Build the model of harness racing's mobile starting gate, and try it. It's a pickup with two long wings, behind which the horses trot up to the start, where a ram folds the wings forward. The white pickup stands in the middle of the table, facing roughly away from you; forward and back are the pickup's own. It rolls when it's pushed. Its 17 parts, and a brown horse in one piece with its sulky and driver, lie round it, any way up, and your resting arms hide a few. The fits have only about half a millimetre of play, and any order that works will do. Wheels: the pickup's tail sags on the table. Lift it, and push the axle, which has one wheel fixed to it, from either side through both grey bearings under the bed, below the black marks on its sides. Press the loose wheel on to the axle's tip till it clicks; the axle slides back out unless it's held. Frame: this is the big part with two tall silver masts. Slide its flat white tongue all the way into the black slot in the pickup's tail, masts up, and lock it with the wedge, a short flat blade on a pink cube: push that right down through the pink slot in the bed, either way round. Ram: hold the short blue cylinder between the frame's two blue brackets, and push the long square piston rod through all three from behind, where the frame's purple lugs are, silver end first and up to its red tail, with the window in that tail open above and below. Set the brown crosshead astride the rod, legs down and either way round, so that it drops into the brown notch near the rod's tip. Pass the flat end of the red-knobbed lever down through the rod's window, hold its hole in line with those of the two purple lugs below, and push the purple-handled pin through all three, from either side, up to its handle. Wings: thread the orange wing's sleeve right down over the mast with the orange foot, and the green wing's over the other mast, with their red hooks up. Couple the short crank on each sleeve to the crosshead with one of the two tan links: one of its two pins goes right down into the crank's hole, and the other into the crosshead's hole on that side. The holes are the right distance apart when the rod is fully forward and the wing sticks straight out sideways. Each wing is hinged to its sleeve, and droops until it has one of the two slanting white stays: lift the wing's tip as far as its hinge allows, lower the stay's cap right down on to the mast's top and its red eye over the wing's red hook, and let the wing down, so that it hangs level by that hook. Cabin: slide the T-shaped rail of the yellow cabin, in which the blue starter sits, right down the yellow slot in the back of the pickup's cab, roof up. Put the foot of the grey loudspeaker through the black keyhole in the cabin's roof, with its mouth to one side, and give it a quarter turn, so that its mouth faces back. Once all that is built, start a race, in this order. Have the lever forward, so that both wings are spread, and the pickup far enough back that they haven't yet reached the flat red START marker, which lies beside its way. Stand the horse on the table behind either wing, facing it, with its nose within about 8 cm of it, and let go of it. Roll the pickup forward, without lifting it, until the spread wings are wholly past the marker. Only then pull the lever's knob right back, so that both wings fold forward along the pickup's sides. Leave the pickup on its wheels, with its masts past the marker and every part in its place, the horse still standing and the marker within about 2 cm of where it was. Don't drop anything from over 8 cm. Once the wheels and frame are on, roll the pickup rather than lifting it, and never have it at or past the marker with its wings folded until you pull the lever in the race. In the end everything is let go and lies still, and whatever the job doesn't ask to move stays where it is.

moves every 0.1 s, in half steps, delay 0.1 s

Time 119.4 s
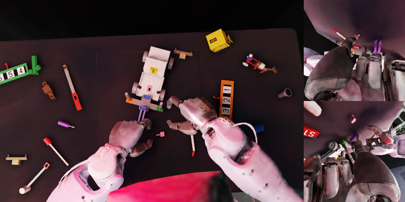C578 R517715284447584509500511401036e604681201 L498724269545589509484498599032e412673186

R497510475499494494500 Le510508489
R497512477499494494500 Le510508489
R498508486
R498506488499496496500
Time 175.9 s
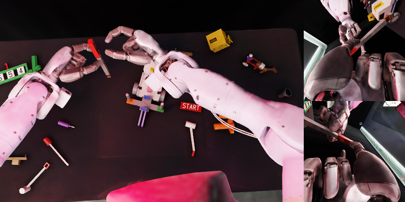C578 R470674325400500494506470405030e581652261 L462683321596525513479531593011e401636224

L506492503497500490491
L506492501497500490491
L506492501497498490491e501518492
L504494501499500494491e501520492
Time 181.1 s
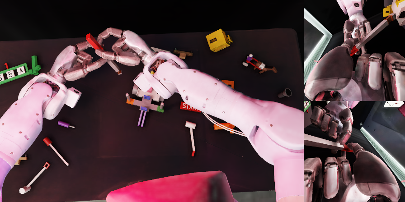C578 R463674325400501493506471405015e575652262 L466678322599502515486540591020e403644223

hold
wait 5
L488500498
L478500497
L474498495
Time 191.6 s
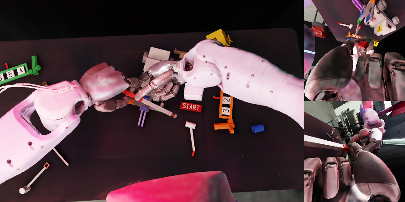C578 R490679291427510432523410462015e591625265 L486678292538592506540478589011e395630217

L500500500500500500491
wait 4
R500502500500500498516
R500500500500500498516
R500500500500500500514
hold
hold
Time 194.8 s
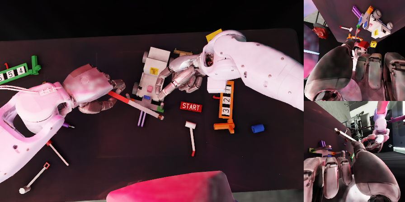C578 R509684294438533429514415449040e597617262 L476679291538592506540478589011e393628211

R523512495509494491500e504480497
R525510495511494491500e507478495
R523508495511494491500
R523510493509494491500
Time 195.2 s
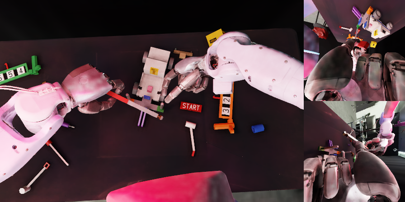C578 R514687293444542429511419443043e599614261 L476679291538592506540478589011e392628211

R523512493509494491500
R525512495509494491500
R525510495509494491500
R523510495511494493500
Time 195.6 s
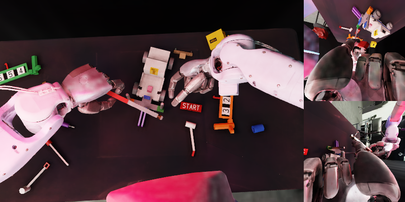C578 R519689291451551429509422438043e601613260 L476679291538592506540478589011e392628211

R523510495511494493500
R523510493509496491500
R523510493509496491500
R523510495509494491500
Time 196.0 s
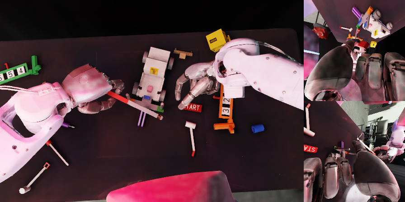C578 R524691290457559432507427432043e603611258 L476679291538592506540478589011e392628211

R523512495511494491500
R523512495511494491500
R525510493509494491500
R525510493509494491500
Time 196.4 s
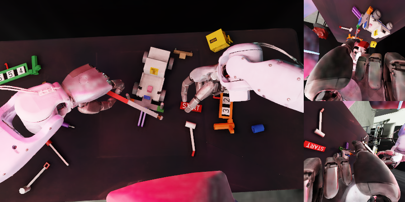C578 R529694289465567435505432427043e606610256 L476679291538592506540478589011e392628211

R523510495509494493500
R523510495509494493500
R523510493511494491500e505484493
R523512493511494491500e503482492
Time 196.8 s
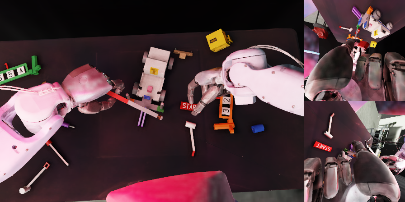C578 R535696288472573438505437423043e608609254 L476679291538592506540478589011e392628211

R523510495509494491500
R523510495509494491500
R523510495509494493500
R523510493509494493500
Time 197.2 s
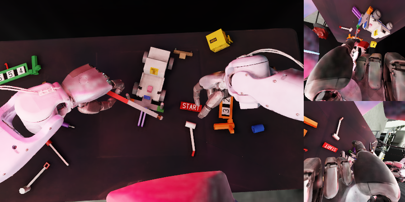C578 R540698286480579443505442418043e609606253 L476679291538592506540478589011e392628211

R523512493511494491500
R523512495511494491500
R523510495509494491500
R523510493509494491500e501484494
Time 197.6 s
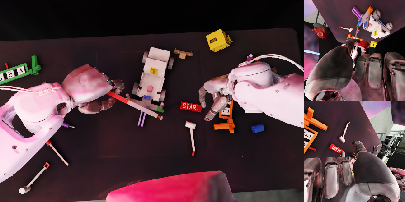C578 R545700285488585448505448414043e612605251 L476679291538592506540478589011e392628211

R523510493509494491500e501484494
R523510495511494493500
R523512495511494493500
R523510493509494491500
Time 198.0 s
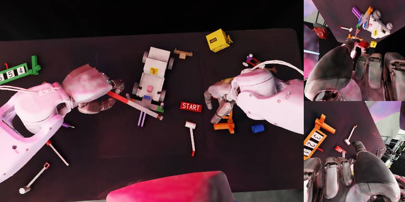C578 R550703284496589454506455411043e613603249 L476679291538592506540478589011e392628211

R523510493509494491500
R523510495509494491500e497484496
R523510493509494491500e494480497
R523510493511494493500
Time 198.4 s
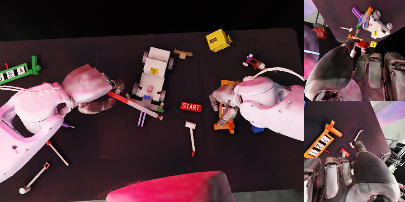C578 R555705282504592461508461408043e614602247 L476679291538592506540478589011e392628211

R523512495511494493500
R523512495509494491500
R523510493509494491500e494484499
R523510493509494491500e492482501
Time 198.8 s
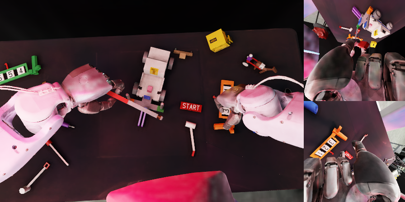C578 R560707281512594468510467406043e614601246 L476679291538592506540478589011e392628211

R523510495509494491500
R523510493511494491500
R523510493511494493500
R523512493509494493500e487484504
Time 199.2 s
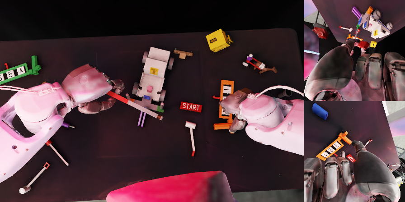C578 R565709280519595476512474404043e614598246 L476679291538592506540478589011e392628211

R523512493509494491500e481480510
R523510495509494491500
R523510493509494491500
R523510493511494491500
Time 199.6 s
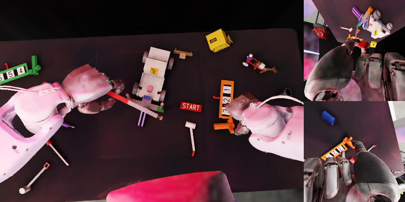C578 R571712278526595484515480403043e612596246 L476679291538592506540478589011e392628211

R523510495509494491500
R523512493509494491500e480488511
R523512493509494493500e478488515
R523510493509494493500
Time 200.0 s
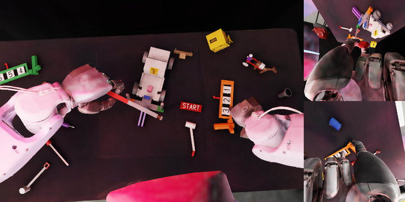C578 R576714277533594493519486403043e608595248 L476679291538592506540478589011e392628211

R523510493509494491500
R521512493509494491500e289444585
R512506498507496493500e322464565
R514504500507494493500e354496539
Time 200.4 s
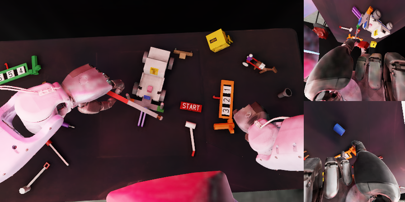C578 R580716276538593500521491403043e588589257 L476679291538592506540478589011e392628211

R517508494507494493500
R515506496505494493500
R513506496505496495500
R513508496504496497500
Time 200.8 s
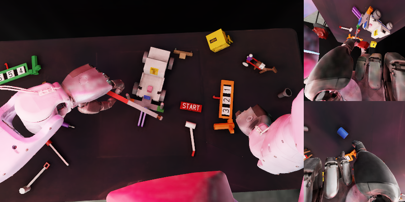C578 R583717275542591505524495403043e564591263 L476679291538592506540478589011e392628211

R510508497504496497500
R510506499504498497500
R508506497
R508506499502498498500
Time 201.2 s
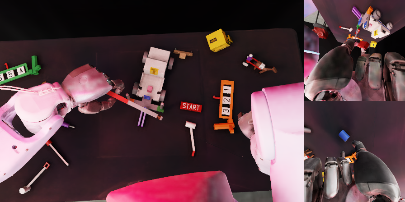C578 R585719275544590509526497404043e551597264 L476679291538592506540478589011e392628211

R508506499503498496500
R506506499
R506504499502500498500
R506504499
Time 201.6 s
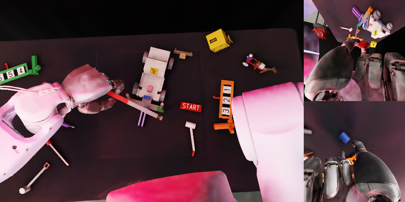C578 R587720274545589510527498404043e546601264 L476679291538592506540478589011e392628211

R504504501502498498500
R504504501
R506504501500500502500
hold
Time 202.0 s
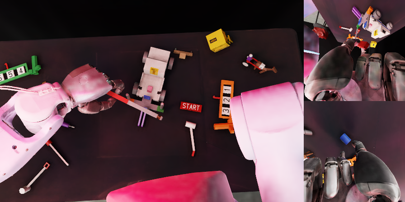C578 R588721275545589511527497404043e547602264 L476679291538592506540478589011e392628211

hold
hold
hold
R508496499498498514500
R516490500496498528500
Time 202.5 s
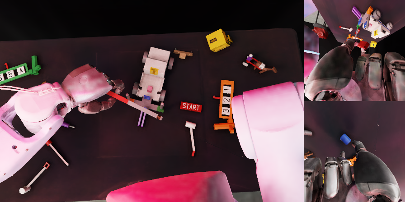C578 R589721274543590510528498404043e550602265 L476679291538592506540478589011e392628211

R518490502499502524500
R512496502498502514500
R508498501498500512500e566482491
R508496501498500512500e572482487
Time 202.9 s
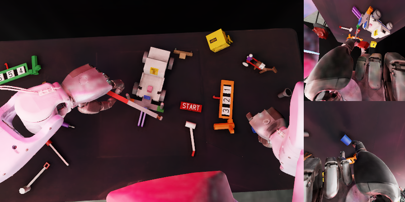C578 R591720275529595509529500404043e568597265 L476679291538592506540478589011e392628211

R508496501499502510500
R508498501499500508500
R506502503499500508500e559492484
R504504503499500506500e569492479
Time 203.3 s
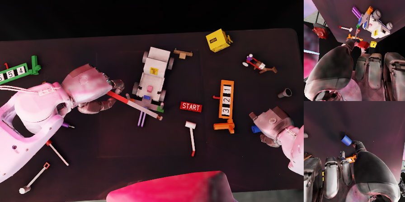C578 R593720275522597507529501404043e579594263 L476679291538592506540478589011e392628211

R504506501501502506500
R504506501
R504506501499500504500e549500480
R504506501499500506500e564498472
